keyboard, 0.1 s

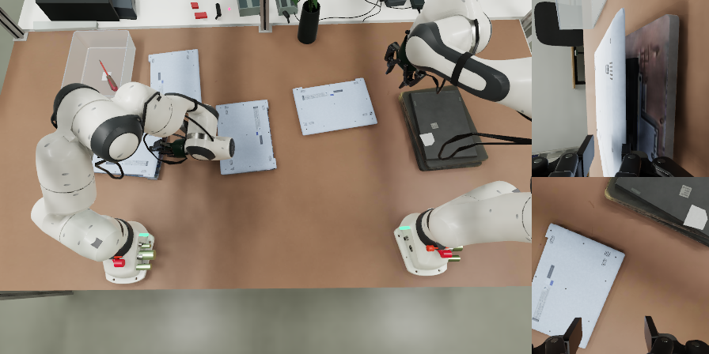R 408 880 616, 0 100 0, 55 0 -84, 62. L -456 1164 489, -93 35 9, 35 94 -2, 31. Camera 1221, -1 95 31, 100 1 0

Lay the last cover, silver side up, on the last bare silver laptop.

R> x1 L> d7 f3 s1 l3 x1
